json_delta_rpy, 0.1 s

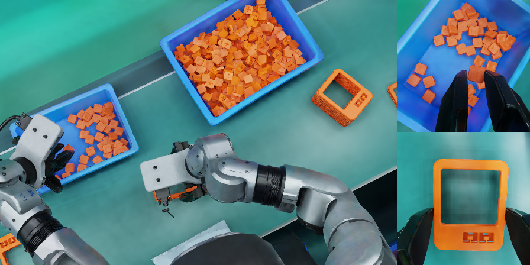R 240 -5 36, 5 35 -94, 98 -19 -1, 63. L 356 156 81, 24 -54 -81, -84 -53 10, 16. Camera 115 14 1029, 18 -8 -98, -41 -91 0

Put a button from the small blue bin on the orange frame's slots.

{"right": {"position": {"x": 0.1, "y": -0.1, "z": -2.6}, "grip": 0.64}, "left": {"position": {"x": -0.4, "y": 0.0, "z": 0.0}, "grip": 0.02}}
